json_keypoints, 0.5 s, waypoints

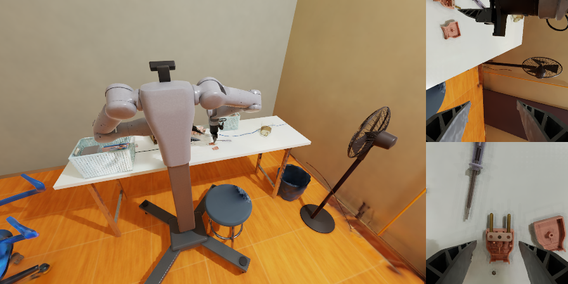R 289 -307 38, 1 0 -100, -100 10 -1, 44. L 154 -176 172, -17 -89 -43, 1 -44 90, 48. Camera -785 19 783, 79 -24 -56, -28 -96 0
{"right": {"points": [288.3, -306.3, 157.5, 320.6, -309.9, 37.7, 257.3, -303.6, 37.3]}, "left": {"points": [174.5, -69.2, 223.7, 154.3, -190.6, 202.9, 153.8, -160.7, 141.4]}}

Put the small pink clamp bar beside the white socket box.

{"right": {"points": [286.9, -306.8, 141.7, 319.1, -310.2, 21.9, 255.9, -304.0, 21.5]}, "left": {"points": [174.7, -69.3, 223.7, 154.4, -190.7, 203.1, 153.9, -160.7, 141.3]}}
